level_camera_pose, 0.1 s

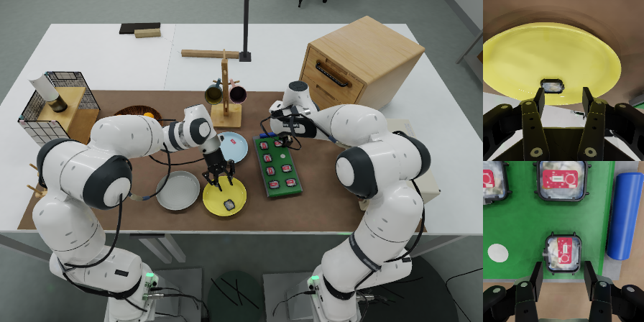R 211 997 741, 0 100 0, -18 0 98, 48. L -50 981 497, 34 76 -55, 85 0 52, 48. Camera 1037, 1 85 53, 100 -2 0
R553749435500600500482500598048 L487745374534576445585500552048

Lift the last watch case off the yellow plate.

R553748435500600499482501598052 L487745374533576445585501552048
